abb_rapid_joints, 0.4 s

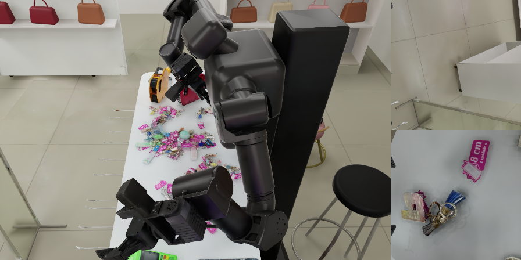R joints 67 -97 -32 -151 -165 49 -90, 15 -284 79, -44 -23 -87, 47 -88 -1, 58. L joints 4 34 47 -141 -18 80 -91, 377 443 239, 76 -31 -58, -38 -93 0, 103. Camera 221 929 989, -9 -75 -66, -99 12 1
T_ROB_R: MoveAbsJ [67.3,-97.3,-32.0,-151.2,-164.7,48.5,-89.8], vmax, fine, tool0;
T_ROB_R: g_MoveTo 57.7;
T_ROB_L: MoveAbsJ [4.4,33.6,46.9,-141.2,-17.8,79.7,-90.8], vmax, fine, tool0;
T_ROB_L: g_MoveTo 103.0;

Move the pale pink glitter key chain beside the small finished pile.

T_ROB_R: MoveAbsJ [47.3,-95.5,-11.9,-150.9,-163.2,52.8,-89.8], vmax, fine, tool0;
T_ROB_R: g_MoveTo 58.9;
